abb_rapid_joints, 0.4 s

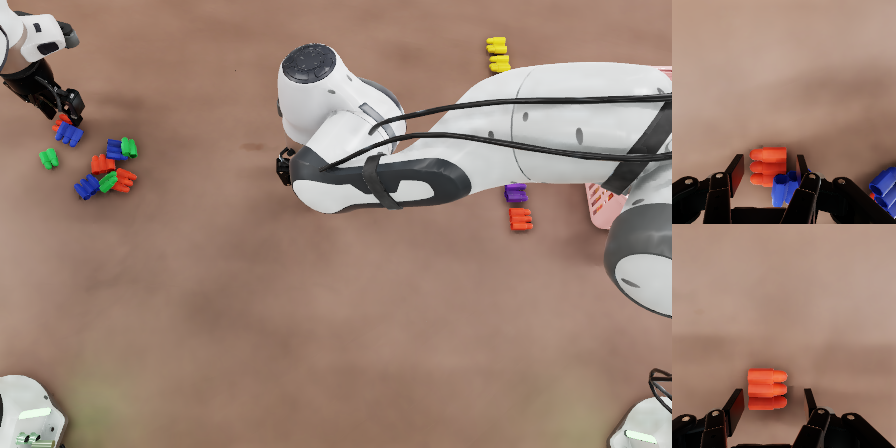R joints 45 48 9 -85 -8 132 54, 424 45 23, -1 0 -100, 7 -100 0, 62. L joints 9 27 -7 -123 6 149 14, 566 558 25, 0 -1 -100, -28 -96 1, 56. Camera -2 0 892, 38 1 -93, 3 -100 0
T_ROB_R: MoveAbsJ [45.1,47.7,9.0,-85.2,-8.0,132.3,54.1], vmax, fine, tool0;
T_ROB_R: g_MoveTo 61.9;
T_ROB_L: MoveAbsJ [8.7,27.0,-6.8,-122.6,6.2,149.0,13.7], vmax, fine, tool0;
T_ROB_L: g_MoveTo 55.9;

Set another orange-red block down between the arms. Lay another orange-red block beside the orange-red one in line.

T_ROB_R: MoveAbsJ [45.8,50.0,8.7,-82.0,-8.4,131.1,54.3], vmax, fine, tool0;
T_ROB_L: MoveAbsJ [8.7,29.0,-6.6,-120.8,6.5,149.3,14.1], vmax, fine, tool0;
T_ROB_L: g_MoveTo 56.1;
